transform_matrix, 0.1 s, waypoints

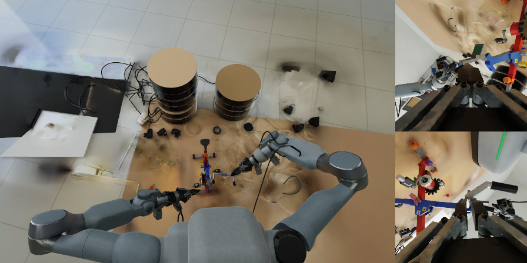R 325 -144 320, -37 76 -54, -72 13 68, 9. L 245 42 344, 23 -84 -49, 59 52 -61, 0. Camera 66 52 1517, 40 -2 -92, -5 -100 0
right matrix: -0.583 -0.725 -0.367 0.325 -0.641 0.133 0.756 -0.144 -0.499 0.676 -0.542 0.320; gripper: 0.009
left matrix: -0.771 0.593 0.233 0.245 0.150 0.524 -0.838 0.042 -0.619 -0.611 -0.493 0.344; gripper: 0.000

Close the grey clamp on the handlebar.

right matrix: -0.521 -0.726 -0.449 0.346 -0.687 0.045 0.725 -0.096 -0.507 0.686 -0.522 0.329; gripper: 0.000
left matrix: -0.771 0.593 0.232 0.246 0.151 0.524 -0.838 0.042 -0.619 -0.611 -0.494 0.344
